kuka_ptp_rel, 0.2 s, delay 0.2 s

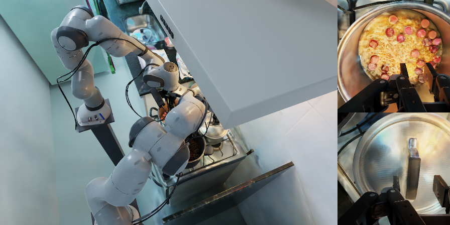R joints 15 36 14 -88 -10 122 61, 633 -48 190, -1 -1 -100, 48 88 -1, 45. L joints -10 1 -18 -141 0 141 -32, 425 127 186, -1 0 -100, -9 100 0, 25. Camera 172 -550 1223, 19 52 -83, 94 -35 -1

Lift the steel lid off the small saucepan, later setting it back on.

R: PTP_REL {A1 0.04, A2 -0.18, A3 -0.01, A4 0.04, A5 0.04, A6 -0.22, A7 -0.10}
L: PTP_REL {A1 -0.21, A2 3.02, A3 0.29, A4 -0.50, A5 1.91, A6 3.82, A7 -2.31}
L: GRIP(25.5)
